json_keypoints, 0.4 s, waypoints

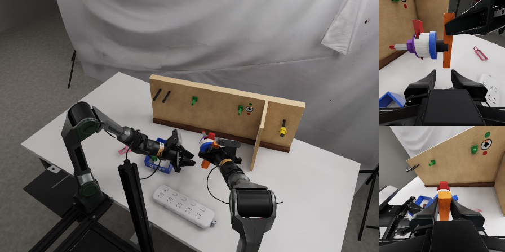R 358 -25 174, 65 67 -36, 57 -74 -36, 26. L 306 50 114, 52 -69 -51, -75 -65 12, 36. Camera -314 -331 1018, 60 38 -70, 53 -85 0
{"right": {"points": [280.0, -105.8, 217.4, 344.7, -8.3, 182.4, 370.7, -42.2, 166.1]}, "left": {"points": [244.4, 132.9, 175.2, 285.4, 32.1, 117.4, 327.5, 68.7, 110.8]}}

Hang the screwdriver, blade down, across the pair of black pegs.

{"right": {"points": [283.5, -104.0, 216.4, 356.2, -16.8, 176.1, 367.3, -31.8, 168.7]}, "left": {"points": [242.7, 131.1, 176.1, 282.3, 29.1, 119.1, 325.5, 65.7, 112.2]}}
